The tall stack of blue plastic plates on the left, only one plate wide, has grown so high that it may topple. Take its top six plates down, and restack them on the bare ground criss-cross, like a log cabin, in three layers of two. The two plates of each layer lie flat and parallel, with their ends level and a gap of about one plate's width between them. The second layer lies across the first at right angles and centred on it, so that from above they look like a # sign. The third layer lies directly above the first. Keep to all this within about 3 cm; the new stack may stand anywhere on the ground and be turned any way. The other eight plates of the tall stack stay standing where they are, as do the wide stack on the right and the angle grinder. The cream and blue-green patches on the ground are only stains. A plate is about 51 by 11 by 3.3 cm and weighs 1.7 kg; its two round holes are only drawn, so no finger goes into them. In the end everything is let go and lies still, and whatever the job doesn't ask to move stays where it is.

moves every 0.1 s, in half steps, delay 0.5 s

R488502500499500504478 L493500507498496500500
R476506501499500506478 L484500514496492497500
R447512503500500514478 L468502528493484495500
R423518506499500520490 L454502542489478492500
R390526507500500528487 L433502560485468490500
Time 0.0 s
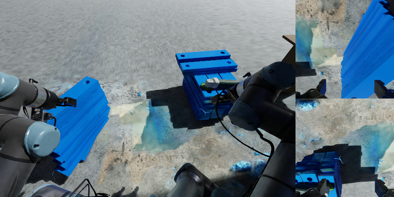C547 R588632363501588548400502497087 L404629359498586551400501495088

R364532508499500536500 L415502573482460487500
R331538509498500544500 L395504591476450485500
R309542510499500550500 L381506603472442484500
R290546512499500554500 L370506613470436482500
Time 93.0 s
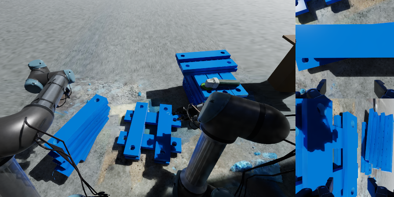C547 R546718403419557512443418508065 L350687414500600500455500411087

R501504496
R501504496
R501504496
R501504496
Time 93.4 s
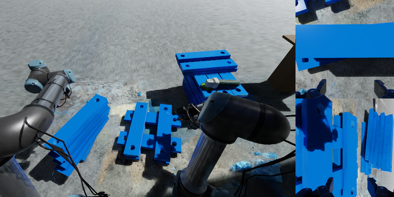C547 R546718403419557512443418508065 L350687414500600500455500411087

R501502496
hold
hold
hold
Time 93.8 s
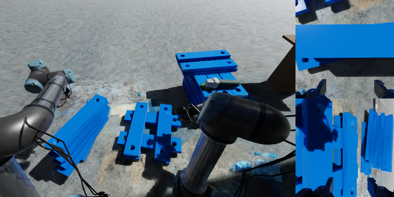C547 R546718403419557512443418508065 L350687414500600500455500411087

hold
hold
hold
hold
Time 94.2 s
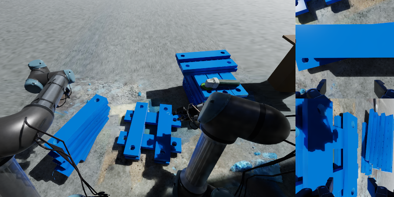C547 R547718403419558512443418508065 L350687414500600500455500411087

done
